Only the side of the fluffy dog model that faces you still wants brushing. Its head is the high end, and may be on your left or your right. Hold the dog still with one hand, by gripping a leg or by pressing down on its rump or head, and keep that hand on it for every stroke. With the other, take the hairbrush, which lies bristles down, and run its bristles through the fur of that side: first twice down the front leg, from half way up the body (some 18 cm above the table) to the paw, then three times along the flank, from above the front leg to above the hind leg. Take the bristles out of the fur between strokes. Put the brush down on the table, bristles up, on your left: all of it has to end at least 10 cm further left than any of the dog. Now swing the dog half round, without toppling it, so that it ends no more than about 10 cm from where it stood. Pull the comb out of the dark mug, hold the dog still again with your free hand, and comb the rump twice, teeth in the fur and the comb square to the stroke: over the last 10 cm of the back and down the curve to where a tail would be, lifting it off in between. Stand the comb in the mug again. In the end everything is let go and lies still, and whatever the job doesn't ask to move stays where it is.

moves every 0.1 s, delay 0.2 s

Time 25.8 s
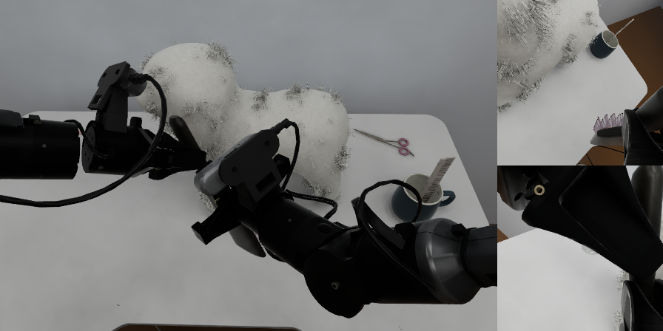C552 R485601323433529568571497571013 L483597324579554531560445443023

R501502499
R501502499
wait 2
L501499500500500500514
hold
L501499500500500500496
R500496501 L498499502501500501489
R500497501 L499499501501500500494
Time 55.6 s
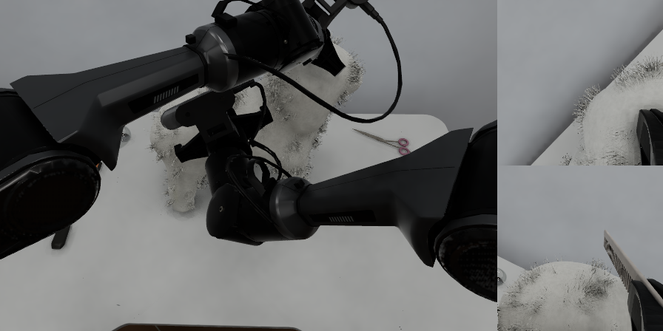C552 R486601357474514595592474529003 L524590380533562571568536437000

R495491501500498503498 L495537497493498506500
R494491501500498503498 L495537497493498506500
R495491501500498503498 L495537497493498506500
R495492501 L495537497493498506500
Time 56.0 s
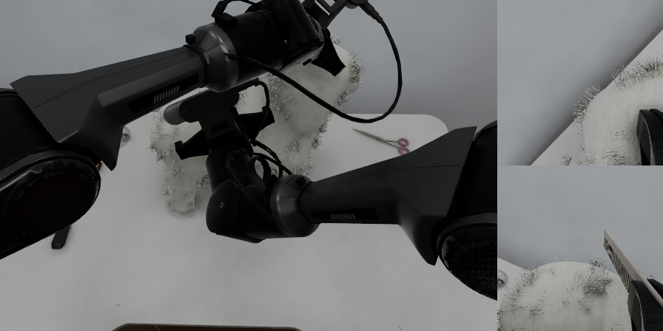C552 R486601357474515595593477529003 L524590380533562571568536437000

R496495501 L495537497493498506500
R497497500 L495537497493498506500
L495537497493498506500
L496537496493498506500
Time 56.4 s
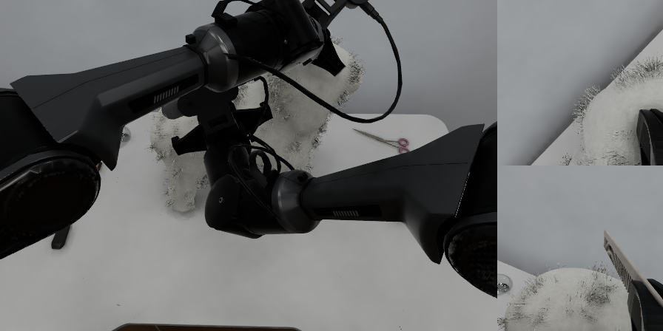C552 R485599358473514595593479530003 L524590380533562571568536437000

L496537497493498506500
R500505499 L496537497493498506500
R500510499 L496537497493498505500
R501521498 L496537497493498505500
R502534496 L496537497493498506500
R500533495 L495537497493498506500
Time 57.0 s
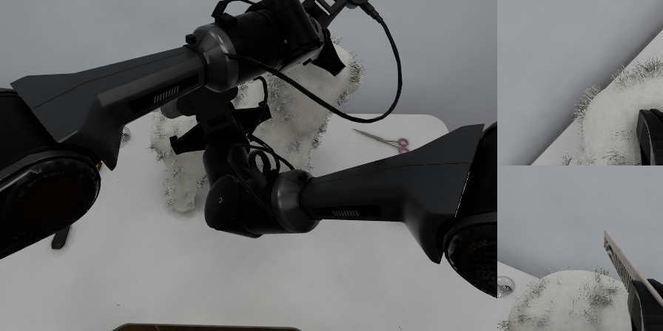C552 R484599358472514595593480531003 L524590380533562571568536437000

R497526494 L495537497493498506500
R485515492 L496537497493498506500
R473509488 L495537497493498506500
R466510486500499491498 L495537496493498506500
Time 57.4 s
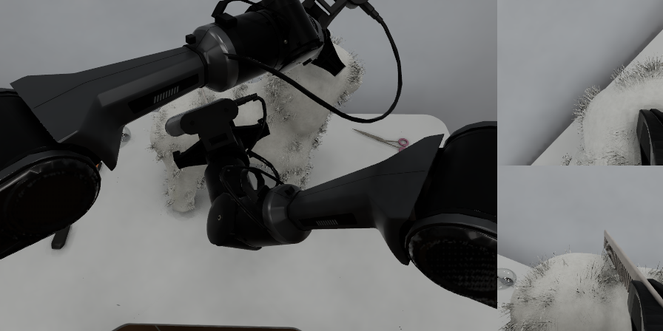C552 R484607357472514595593481530003 L524590380533562571568536437000

R467512487501498483498 L496536497493498505500
R470515488502496476498 L496537497493498506500
R471517488502495472498 L495537497493498506500
R472521487503493470498 L495537497493498506500
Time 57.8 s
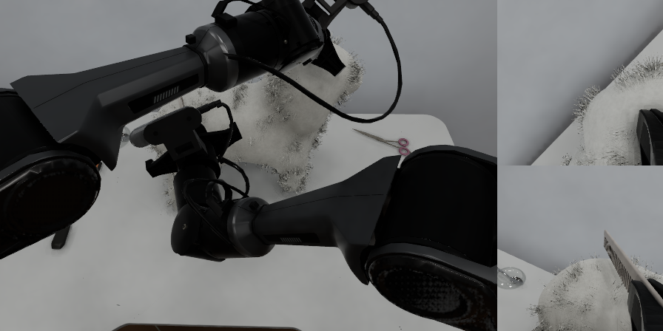C552 R472607354471515595589469532003 L524590380533562571568536437000

R473524486503492469498 L496537497493498505500
R476529485504492469498 L496537497493498506500
R479533484504492470498 L495537497493498506500
R485538484503491470498 L495537497493498506500
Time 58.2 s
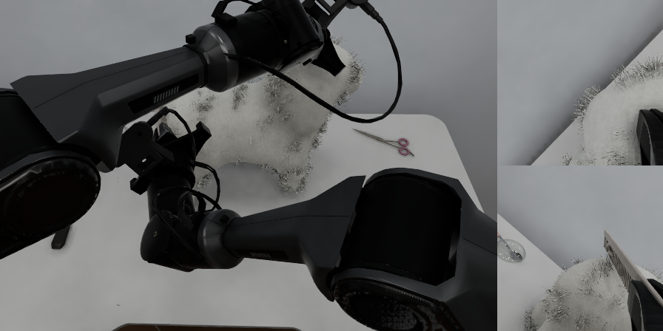C552 R464610352469519593575444536003 L524590380533562571568536437000

R490541484503491470498 L496537497493498505500
R491531486502493477498 L495537497493498506500
R490522487500496484498 L495537496493498506500
R485504490498500495498 L495537497493498506500
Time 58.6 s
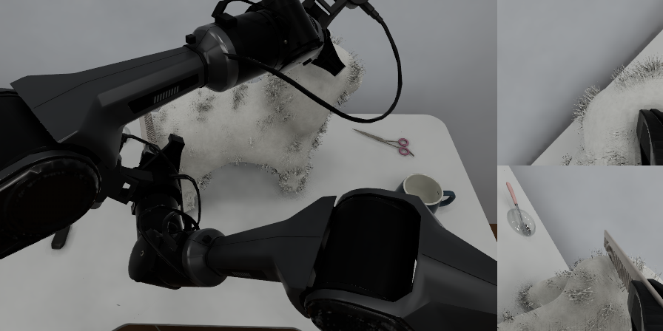C552 R457617347466524591547420539003 L524590380533562571568536437000

R481486492496503504498 L495537497493498506500
R490471501494507519498 L495537496493498506500
R501463510492511530498 L495537496493498506500
R525462518490513537498 L495537497493498506500
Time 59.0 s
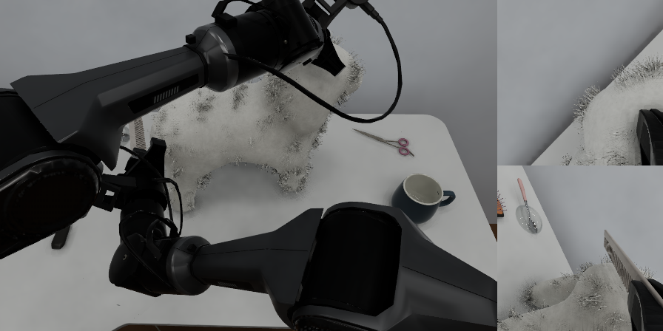C552 R453615346467526591547421539003 L524590380533562571568536437000

R542459523490513541498 L495537497493498506500
R561467526492512539498 L495537497493498506500
R570477526494510536498 L495537497493498506500
R567498520495506526498 L495537496493498506500
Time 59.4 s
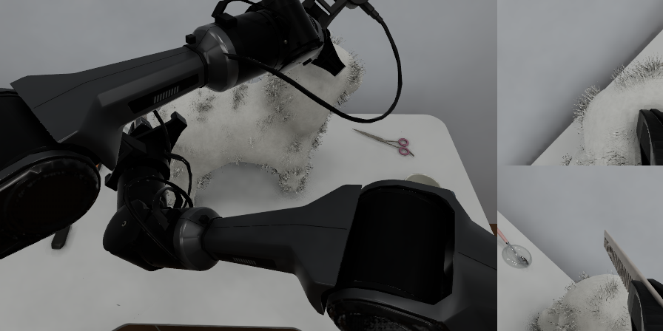C552 R461602351470520593579450536003 L524590380533562571568536437000

R561514515497503518498 L495537497493498506500
R538529506498501508498 L495537497493498506500
R518537499499500503498 L495537496493498506500
R500528494 L495537496493498506500
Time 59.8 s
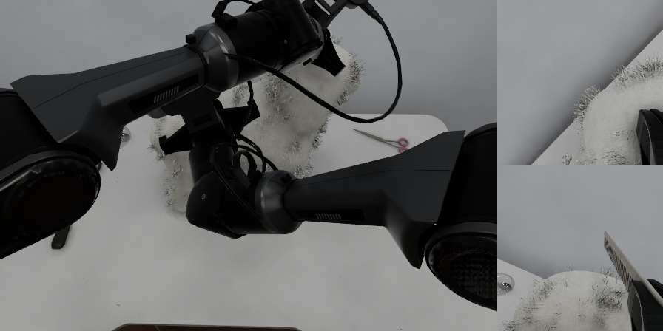C552 R485601358474516595593479529003 L524590380533562571568536437000

R492520493 L495537497493498506500
R481512490 L495537497493498506500
R470509487 L495537497493498506500
R466511486500498490498 L495537497493498506500
